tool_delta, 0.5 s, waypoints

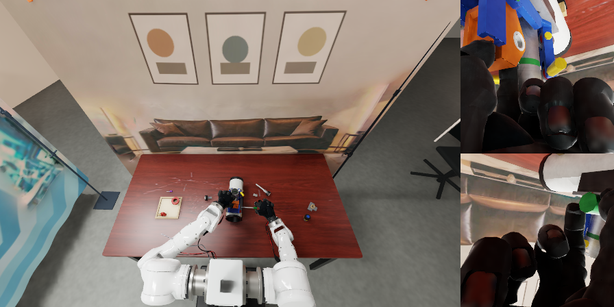R 137 1139 495, -59 74 34, 3 43 -90, 11, tips -46 -142 167, -20 -158 155, -30 -151 102, -14 -149 95, -2 -130 70. L 1 1087 509, 54 84 9, 8 -16 98, 12, tips -16 142 197, -6 155 185, -1 133 118, 2 131 100, 14 126 83. Camera 1282, -1 77 63, 100 2 0

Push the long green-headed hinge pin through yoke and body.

R500503502512501490492t500500500i500500500l500500500 L500500500500500500495t500500500i500500500r500500500l500500500
